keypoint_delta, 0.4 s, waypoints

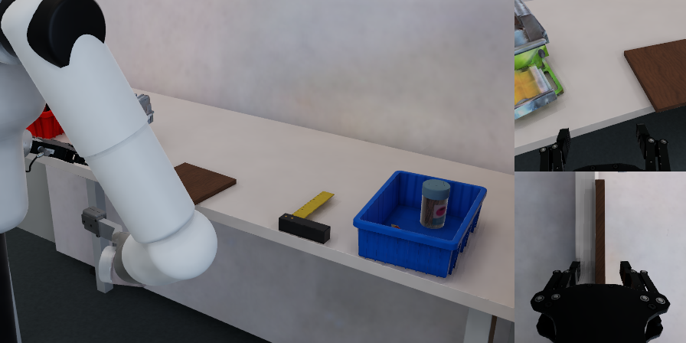R -163 603 1237, 19 0 98, 0 -100 -1, 48. L -348 546 1321, 69 43 58, 65 -1 -76, 71. Camera 609, 0 40 92, 100 0 0

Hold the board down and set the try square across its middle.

R499497483500501499500501500 L500500500503500497497500503
